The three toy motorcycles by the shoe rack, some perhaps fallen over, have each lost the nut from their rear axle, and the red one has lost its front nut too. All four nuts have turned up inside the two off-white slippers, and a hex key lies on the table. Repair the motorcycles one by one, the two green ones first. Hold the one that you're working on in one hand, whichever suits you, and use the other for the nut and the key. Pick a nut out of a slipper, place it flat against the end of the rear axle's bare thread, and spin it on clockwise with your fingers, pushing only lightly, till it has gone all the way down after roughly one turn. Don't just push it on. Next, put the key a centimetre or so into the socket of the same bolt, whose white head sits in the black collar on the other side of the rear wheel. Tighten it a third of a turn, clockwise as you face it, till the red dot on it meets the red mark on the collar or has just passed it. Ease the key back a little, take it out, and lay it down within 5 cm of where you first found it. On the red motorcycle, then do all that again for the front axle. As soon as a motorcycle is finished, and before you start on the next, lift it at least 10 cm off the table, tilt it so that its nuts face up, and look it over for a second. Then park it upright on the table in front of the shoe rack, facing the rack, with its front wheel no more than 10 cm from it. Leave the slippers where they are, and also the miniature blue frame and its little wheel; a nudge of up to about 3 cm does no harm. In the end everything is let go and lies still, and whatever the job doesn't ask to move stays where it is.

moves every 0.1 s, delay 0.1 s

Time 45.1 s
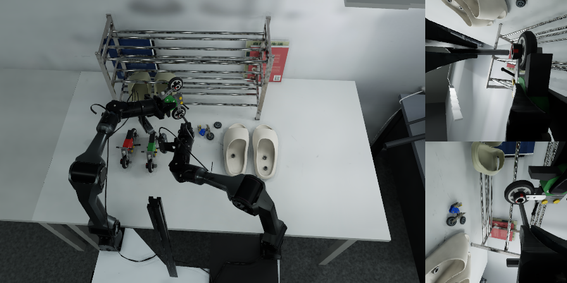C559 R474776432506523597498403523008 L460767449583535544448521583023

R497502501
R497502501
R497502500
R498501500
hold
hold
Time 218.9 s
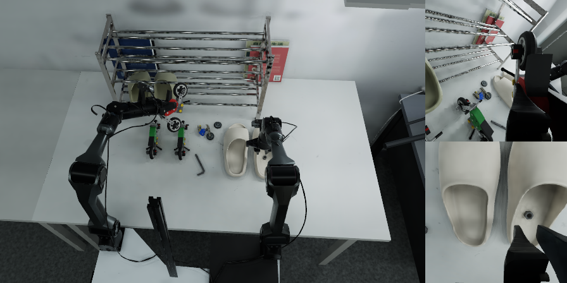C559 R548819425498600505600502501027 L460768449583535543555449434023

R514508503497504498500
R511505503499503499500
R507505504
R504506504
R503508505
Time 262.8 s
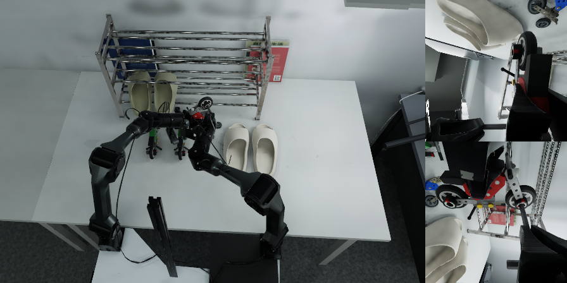C559 R496772440519524595507403523008 L484794449587539530461518590023

R496502505
R497501503
R498501502
R498501501498500504493
R499501500496500508493
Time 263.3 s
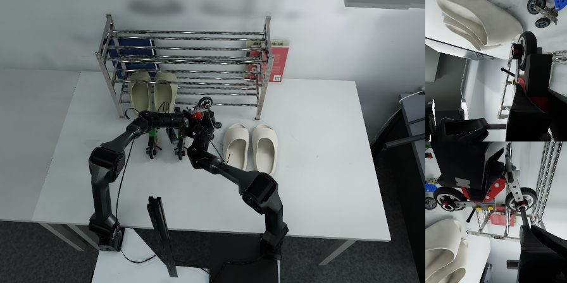C559 R495772442519524595507403523008 L484794449587539530461518590023

R499501500494501515493
R499500499492502520493
R499500498490503523493
R500499498489503524493
R500500498489503524493
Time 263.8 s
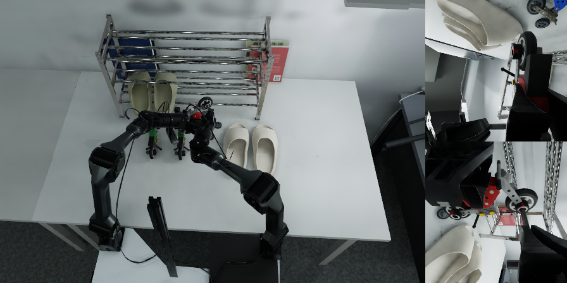C559 R495772443516536592528409531008 L484794449587539530461518590023

R500500498490503524493
R499500498490504524493
R499500498490504524493
R500500498490503524493
R500500498490503524493
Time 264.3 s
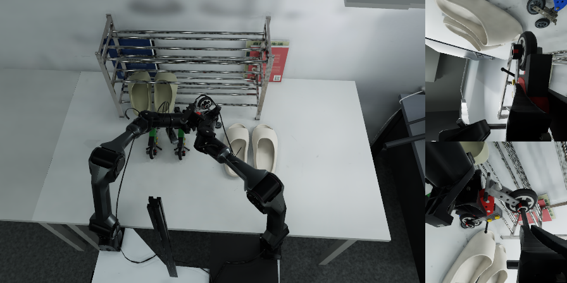C559 R495772443507553585557428540008 L484794449587539530461518590023

R500500498490503524493
R500500498490503524493
R500499498490504524493
R500499498490504524493
R500500498490504524493
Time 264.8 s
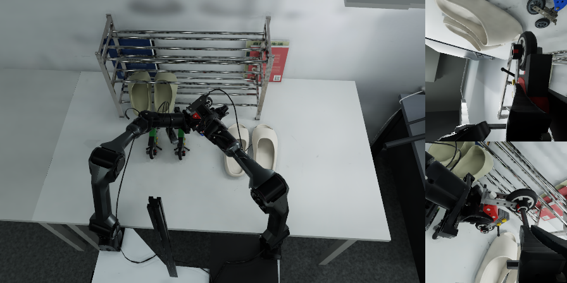C559 R495772443493564576579457544008 L484794449587539530461518590023

R500500498490503524493
R500500498490503524493
R500500498490503524493
R500500498490504524493
R499500497490504524493
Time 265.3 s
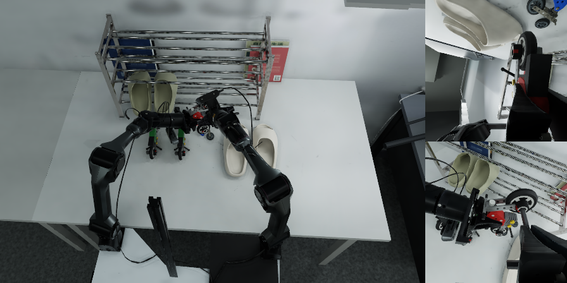C559 R495772443475569567590492542008 L484794449587539530461518590023

R500500497490504524493
R500500497490504524493
R500500498490504524493
R500501498491503524493
R500501498491503524493
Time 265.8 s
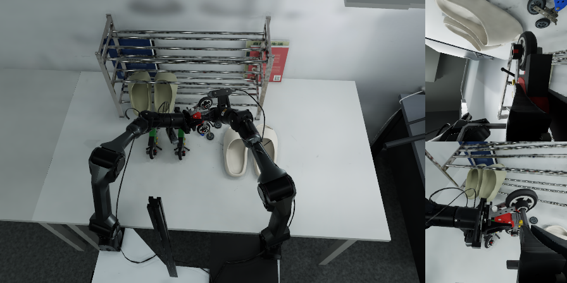C559 R496772443457568559590527535008 L484794449587539530461518590023

R500501498491504523493
R499501498490504523493
R499501497490504523493
R500501497490504524493
R500501497490503524493
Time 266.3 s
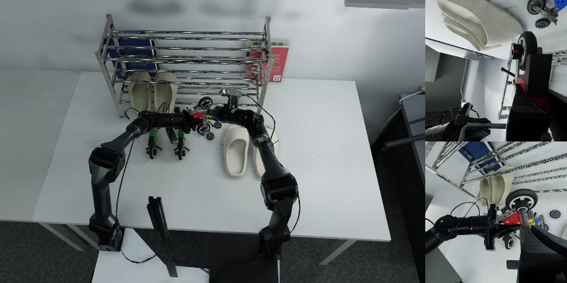C559 R496772443440559554578558523008 L484794449587539530461518590023

R499501497491503521493
R499501498493502517493
R499500498496501511493
R499500498498500506493
R498500498499500503493
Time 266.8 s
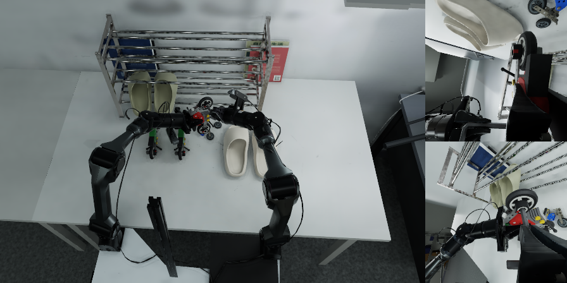C559 R496772443430549552563576514008 L484794449587539530461518590023

R498500498
R499501498
R499501498
R499500498
R499500498
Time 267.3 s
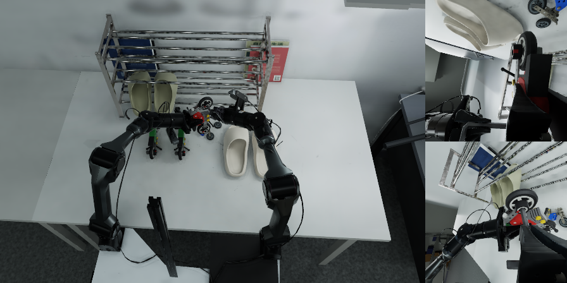C559 R496772443429548552562577513008 L484794449587539530461518590023

R499501498
R499500498
R499500498
hold
R498500499502498494493
R498500499504497489493
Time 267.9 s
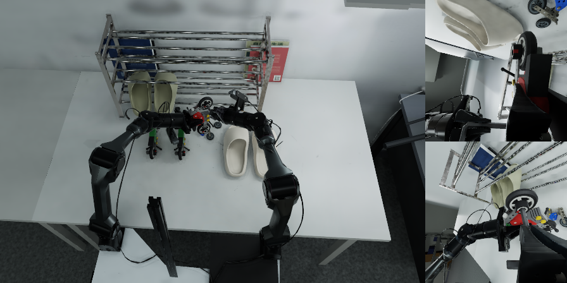C559 R496772443429547552562578513008 L484794449587539530461518590023

R501499498504498490493
R502499496502499494493
R503498493
R504498490
R506497484
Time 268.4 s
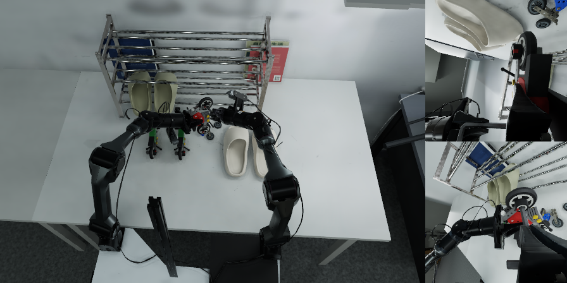C559 R497772441432552552568572517008 L484794448587539530461518590023

R507496480
R504502476500499496493
R501507473501499492493
R498518472502498487493
R495526473503498484493
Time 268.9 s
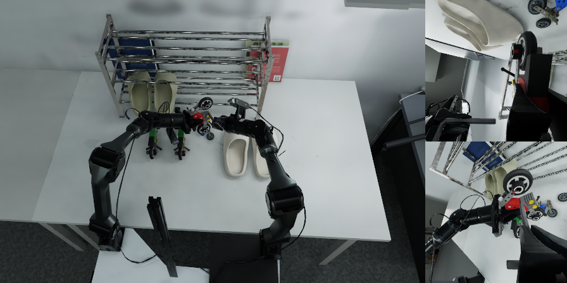C559 R498774431434556551571568518008 L484794448587539530461518590023

R496525479504499485493
R497527484506500485493
R498529486508500484493
R499527490509500485493
R497529494511499487493
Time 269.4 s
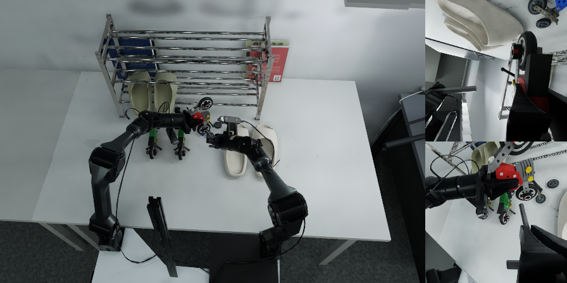C559 R496788420446568550584549523008 L484794448587539530461518590023

R496531498512499488493
R494533499513499488493
R496521502510499491493
R491522505510499493493
R486527506512498494493
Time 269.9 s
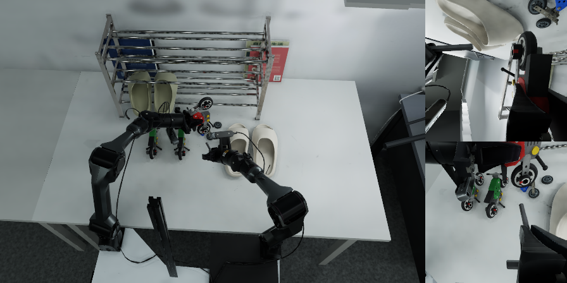C559 R495802417456570557590531531008 L484794448587539530461518590023

R482534505514497493493
R486525505511497495493
R485523508512497495493 L500500500512505503490
R481526510514497495493 L500500500523509507490
R477532510515497494493 L500500500532513510490
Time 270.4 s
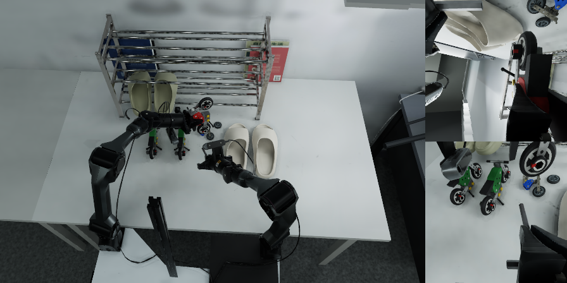C559 R490816417460565564591519537008 L484794449587538530463512592023

R483522508513497495493 L500501500525510509490
R486520509512498495493 L499501500527511509490
R488519509511499495493 L499501500529512510490
R489520508510499495493 L499501500531512510490
R491516507509499497493 L500501499526511509490
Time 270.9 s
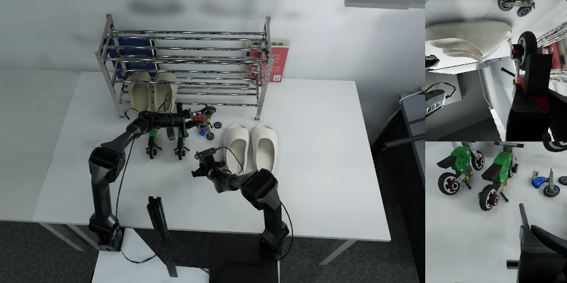C559 R485828419463560571590505543008 L484794449588538530480472594023

R493512506507499499493 L500501499526511509490
R494509505506499500493 L500501499526511509490
R494508503504499501493 L499501499526510509490
R494507502503499501493 L499501499523509508490
R494506502 L499502499520508507490
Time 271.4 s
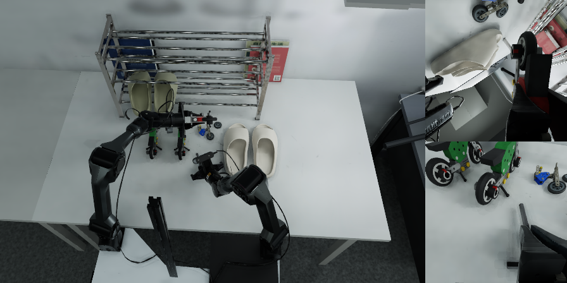C559 R484835421465557575590499543008 L484794449588538530498440580023

R495506501 L499501499527511509490
R494506501 L499502499536514512490
R494504501502499502493 L499502499535514512490
R495503501 L499502499541517514490
R495503500 L499501499547519516490
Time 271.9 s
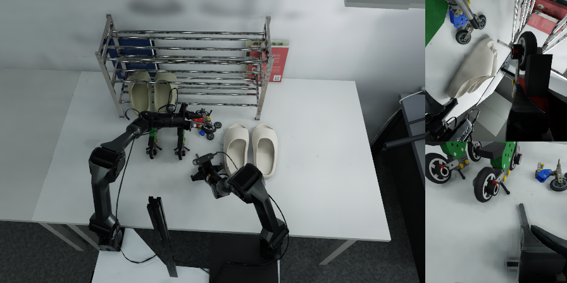C559 R484837421465556576590499543008 L484794449588537530520415548023

R496503500 L500501498535514512490
R496503500 L500501498519508507490
R496503500 L499502498507503502490
R497502499 L500501498503501501490
R497502499 L500501498
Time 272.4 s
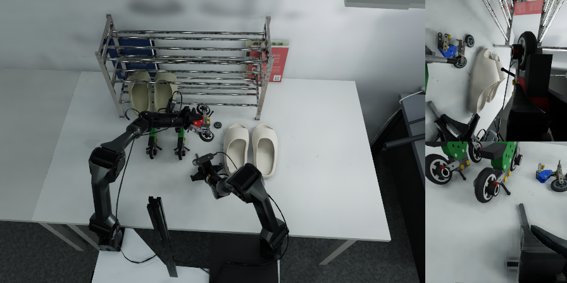C559 R483837421465555576590499543008 L484794449588537530535407513023

R498502499 L499501498
R498502499 L500501498
R499502499
R499502499
R500502499
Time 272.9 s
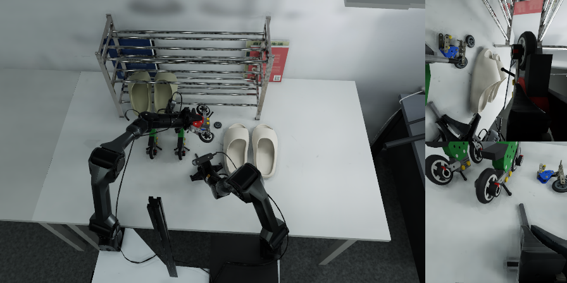C559 R483837421464554576590499543008 L484795449588538530536407512023

hold
hold
R500501499
R500501499
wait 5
R500501499500500500520
R501501499500500500520
R501500500500500500514
hold
hold
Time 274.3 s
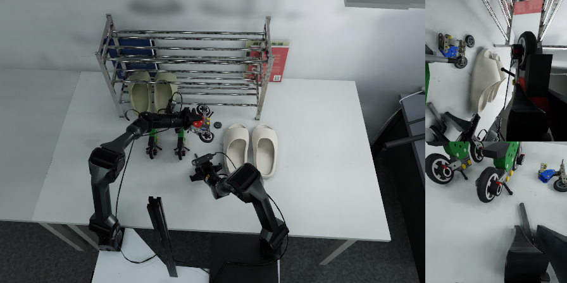C559 R482837421464555576590499544027 L484795449588538530536407511023

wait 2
R501493500 L495490498499497502490
R501485500 L491479495498493504490
R504478499 L485469494497488504490
R506472499 L482465493498485504490
R508467501504502502500 L480466494498484504490
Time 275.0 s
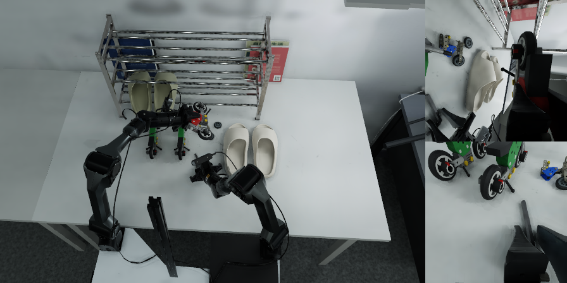C559 R483836419464558573589499545027 L481786447584540537537409515023

R516460493505501503500 L475461494499481502490
R525454485506501503500 L470456493501478501490
R532450479505499503500 L465454492503476499490
R536448478504499502500 L462454493505475498490
R533453483503499502500 L460461494506476497490
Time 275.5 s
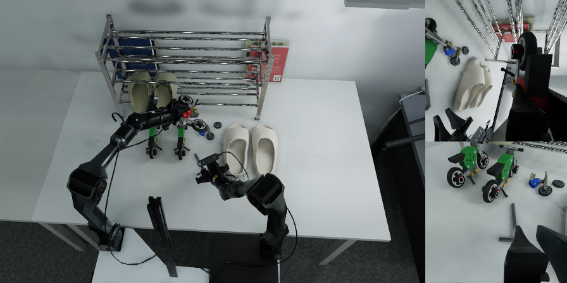C559 R490822411461557572588500547027 L471767442571541558533409523023

R528460488503499501500 L459466496507476497490
R518473496503500501500 L461474500509478496490
R510482501504501501500 L466479503510481494490
R506487504504502501500 L474483505510485494490
R504488506505502502500 L479484505510488493490
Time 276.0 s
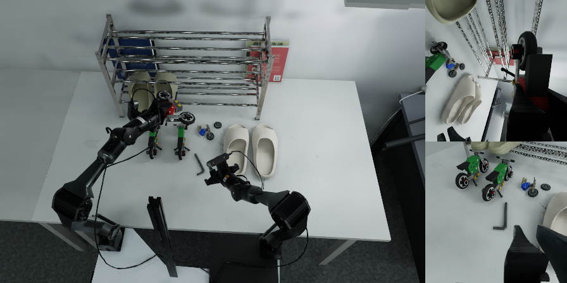C559 R498813406459558570586500550027 L457757438553533578522406524023

R504488506504503502500 L483484504510491493490
R503488506504503503500 L485485504511493493490
R503489506504502502500 L488485504510494493490
R502491506504502502500 L489486504509494494490
R501494504503501501500 L489486504509495494490
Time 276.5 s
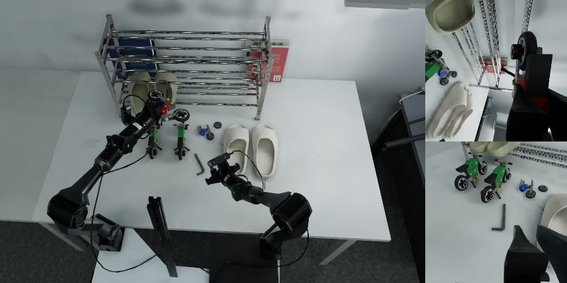C559 R498812406460557572587500549027 L451755437547522585513403519023

R500496502 L489487503509495493490
L489487502509495493490
L491487503508496495490
L494488503507498497490
L496489504506498499490
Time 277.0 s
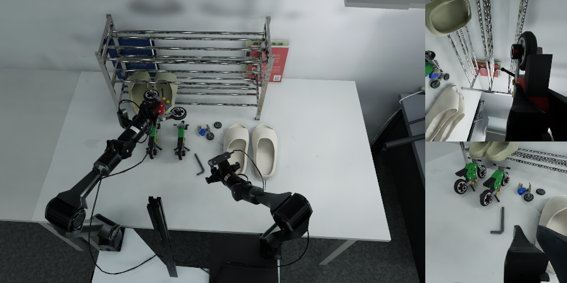C559 R499810407460555573587500549027 L448753437544515589504401514023

L497490504505499499490
L497490504506499500490
L497490504505499499490
L498492503504499499490
L499495503
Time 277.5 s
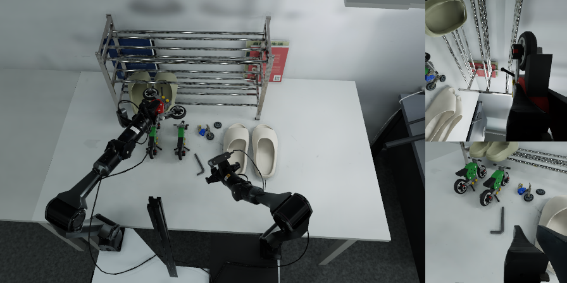C559 R499810407460555573587499549027 L448752437544511589503401511023

L499497502
hold
hold
hold
hold
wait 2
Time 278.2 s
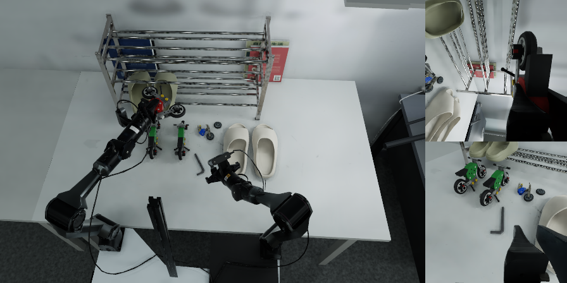C559 R499810407460555573587500549027 L448751437543510590503400509023

hold
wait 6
L491509498496498501490
L482516496492496501490
L472525492487494501490
L468530488484493501490
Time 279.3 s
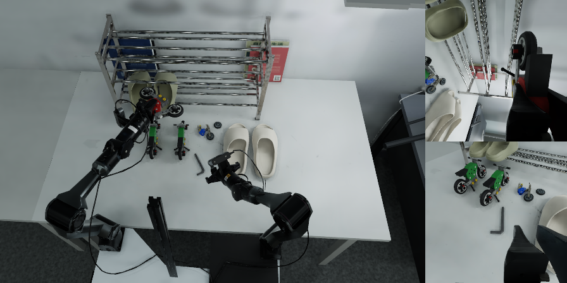C559 R499810407460555573587500549027 L444753438541513590503401513023

L467531487484493501490
L467531486484492501490
L467531486484491501490
L469529486485491501490
L468529486484491502490
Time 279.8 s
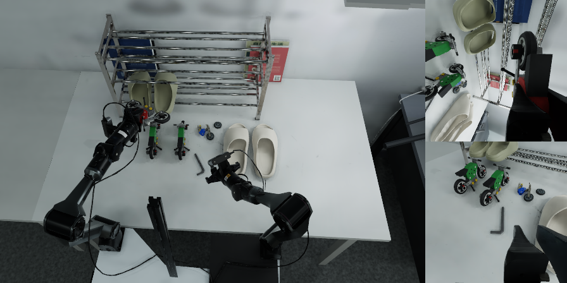C559 R499810407460555573587500549027 L430764434530532590501406534023

L467530486484490502490
L470527486485491502490
L470528485484490501490
L469530484483490501490
L474527485485492501490
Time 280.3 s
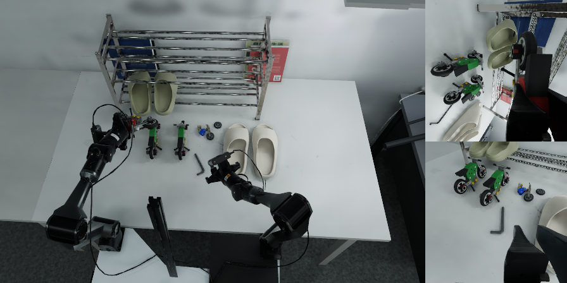C559 R499810407460555573587500549027 L417774431516550585496414552023

L474528483484491501490
L472530482483491501490
L477527484484492500490
L476529484483492501490
L474532483481491501490
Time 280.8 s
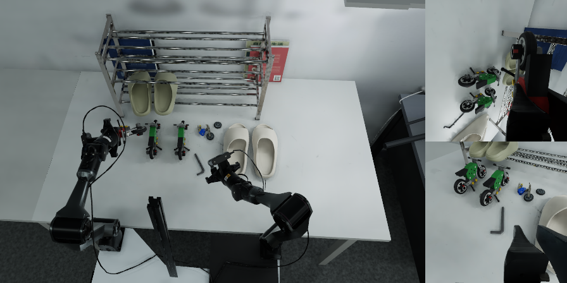C559 R499810407460555573587500549027 L405783426505566575489426566023

L478528485484492500490
L477528484483491501490
L474530482481490501490
L478526484483492501490
L477527482482491500490
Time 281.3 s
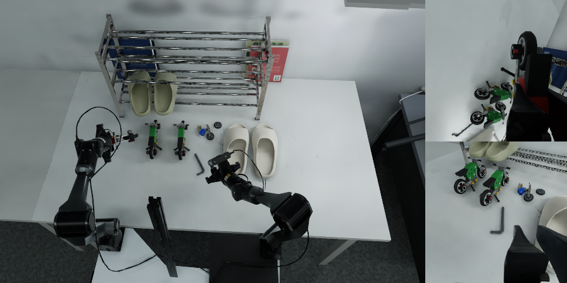C559 R499810407460555573587500549027 L395792421495580560480440578023

L475528480481490500490
L479525481484491500490
L478526478482491501490
L475527476481490501490
L479524478483491500490
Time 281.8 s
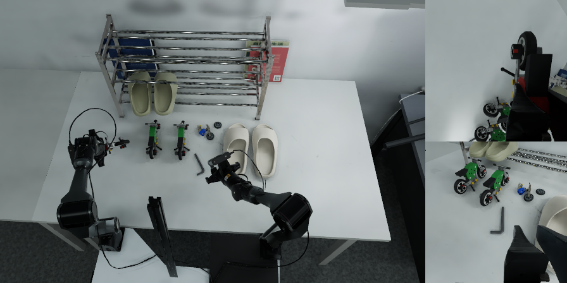C559 R499810407460555573587500549027 L386801416488590543470456584023

L478524475482490500490
L476525473480489500490
L481521475483491500490
L480521472481490500490
L478523469480489500490
